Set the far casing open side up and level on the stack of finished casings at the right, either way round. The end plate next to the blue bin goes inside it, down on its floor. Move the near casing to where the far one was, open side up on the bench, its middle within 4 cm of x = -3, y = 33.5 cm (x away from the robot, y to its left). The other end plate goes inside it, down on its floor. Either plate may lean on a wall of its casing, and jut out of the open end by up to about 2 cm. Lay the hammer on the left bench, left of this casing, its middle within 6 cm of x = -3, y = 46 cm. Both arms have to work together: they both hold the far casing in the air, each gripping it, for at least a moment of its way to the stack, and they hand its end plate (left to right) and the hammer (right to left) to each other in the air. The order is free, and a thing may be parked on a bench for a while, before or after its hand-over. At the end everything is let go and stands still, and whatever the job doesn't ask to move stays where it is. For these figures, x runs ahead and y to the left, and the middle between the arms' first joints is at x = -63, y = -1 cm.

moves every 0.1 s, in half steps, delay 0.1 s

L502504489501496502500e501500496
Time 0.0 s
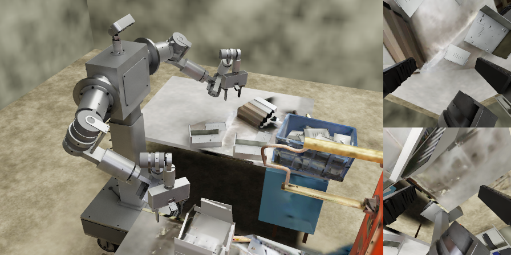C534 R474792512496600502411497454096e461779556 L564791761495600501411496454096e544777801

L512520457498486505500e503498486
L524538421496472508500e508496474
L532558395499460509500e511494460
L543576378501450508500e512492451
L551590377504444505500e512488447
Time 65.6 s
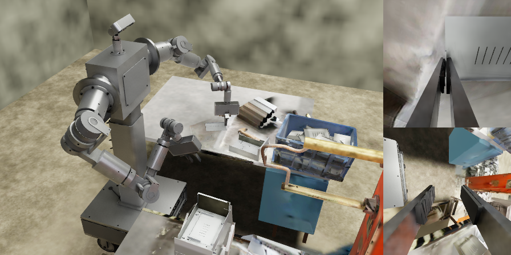C534 R505809623549587511585457469040e444796559 L557850771500600500400500493002e529764845

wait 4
L500488500
L500476500
L500482500
L500482500e496508499
L500474500e495508498
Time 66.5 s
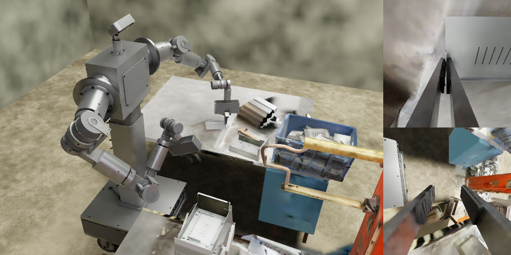C534 R505809623549587511585457469040e444796559 L557847771500600500400500493002e529763846

L499482496
L501482497
L500474500
L502480499
L502494499
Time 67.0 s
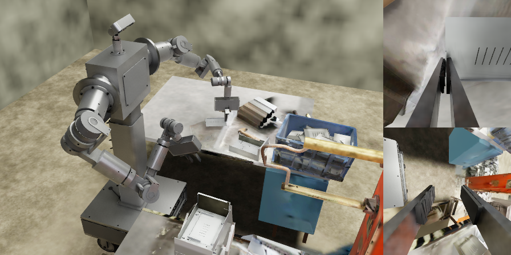C534 R505809623549587511585457469040e444796559 L557841771500600500400500493002e529763846

Le495510498
Le495510498
hold
hold
hold
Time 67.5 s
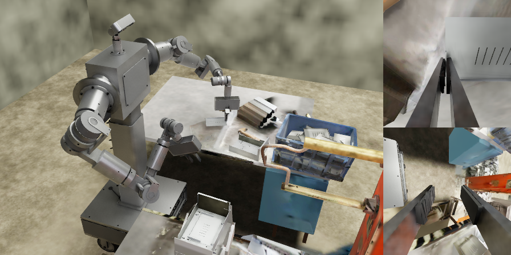C534 R505809623549587511585457469040e444796559 L557840771500600500400500493002e529764845

hold
hold
hold
L511498494499500498499e502506493
L537496478498502494499e506520476
L572490457496506489499e515534454
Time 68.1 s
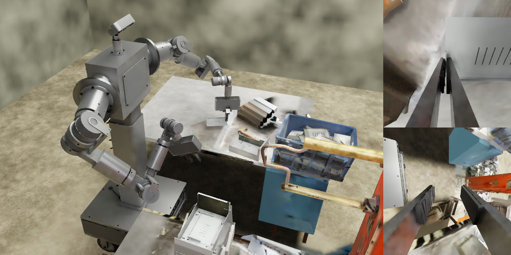C534 R505809623549587511585457469040e444796559 L560840770501600500400501493002e529766843

L601482438495510485499e522546430
L619474423494512483499e528554407
L625466412496512482499e532554384
L621458405497512486499e536546364
L607454397497514491499e536534348
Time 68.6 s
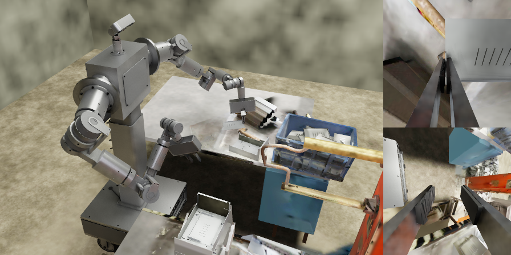C534 R505809623549587511585457469040e444796559 L589834752515599496401515503002e535777820

L591452393499518496499e534520336
L566450389501522502499e531504327
L540450381502526506499e524486325
L514452380504528511499e515470331
L494450383507530512499e508458342
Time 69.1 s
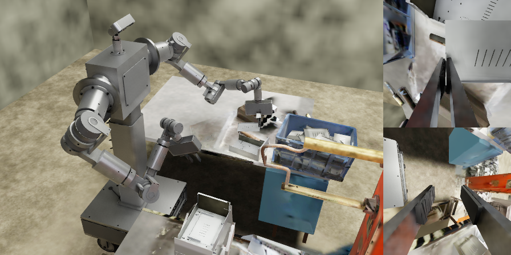C534 R505809623549587511585457469040e444796559 L608822724514599495404514524002e543780778

L477450391507532512499e500452360
L468456405505532513499e493452381
L467462421504528511499e490454403
L470470441505520509499e492464431
L481482464504512505499e495476462
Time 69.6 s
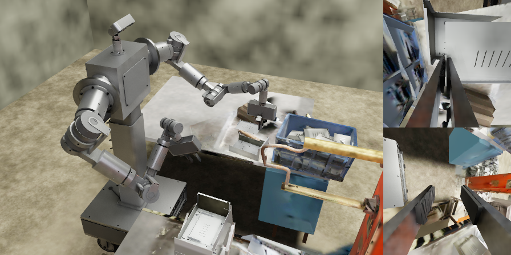C534 R505809623549587511585457469040e444796559 L601811700502600499413502550002e542769746

L493492488e497492486
hold
hold
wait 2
L501520497e496506501
L504570492e488522507
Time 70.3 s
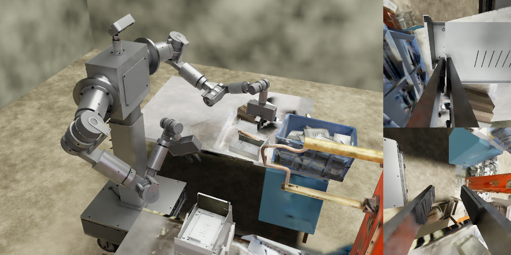C534 R505809623549587511585457469040e444796559 L600810697500600500415500553002e541767742

L501622491e476538511
L495646498e471546513
L489636506e472542512
L490592508e480528509
L493538505e493512505
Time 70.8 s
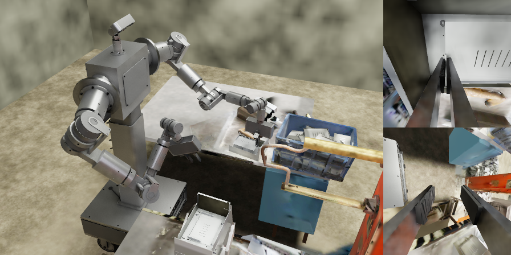C534 R505809623549587511585457469040e444796559 L600840696500600500415500553002e536775744

L498506501
hold
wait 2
L501512502
L501524502
L499518503
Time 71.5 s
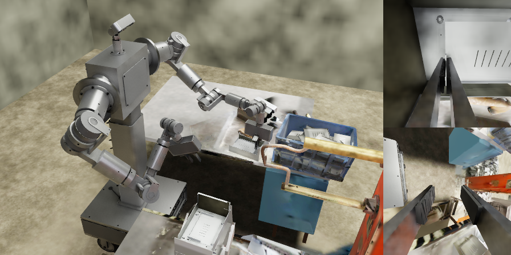C534 R505809623549587511585457469040e444796559 L599844696500600500415500553002e535776744

L498514501
L500518500
L500516500
L498512501
L498506501498500501520
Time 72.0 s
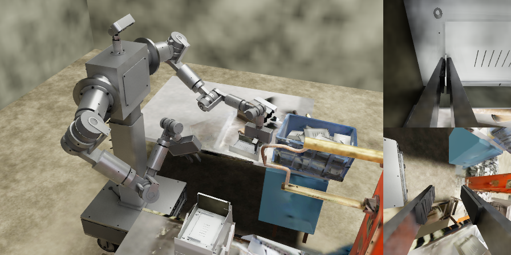C534 R505809623549587511585457469040e444796559 L599849697500600500415500553002e535777744

L500502500498500501520
L500500500500500500507
hold
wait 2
L500490500
L500478500
